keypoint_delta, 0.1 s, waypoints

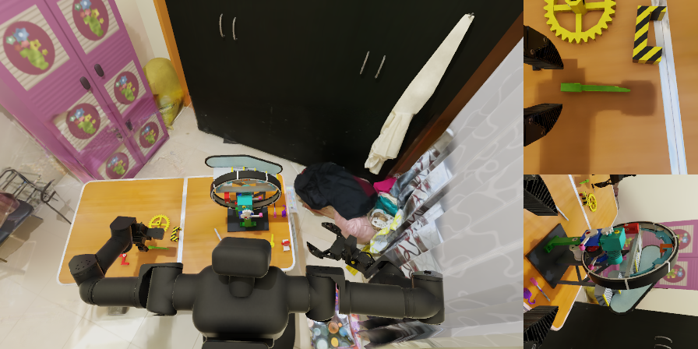R 241 1194 439, -73 26 63, 65 -1 76, 105. L -564 1460 469, -4 100 1, -6 0 -100, 44. Camera 1521, 2 85 52, 100 -2 0

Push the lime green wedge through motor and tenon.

R500500499500500501500501501 L502525498501499496501499505
